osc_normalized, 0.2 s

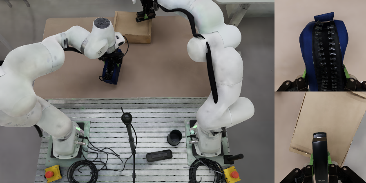R 641 -62 160, -7 21 -98, 95 31 0, 29. L 339 132 105, 0 0 -100, -19 -98 0, 68. Camera -289 -28 1174, 39 1 -92, -1 -100 -2

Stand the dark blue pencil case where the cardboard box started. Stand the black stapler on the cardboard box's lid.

[0.000, 0.297, -0.030, -0.007, 0.001, -0.073, 1.00, -0.103, -0.159, -0.099, 0.007, -0.003, -0.023, 0.36]
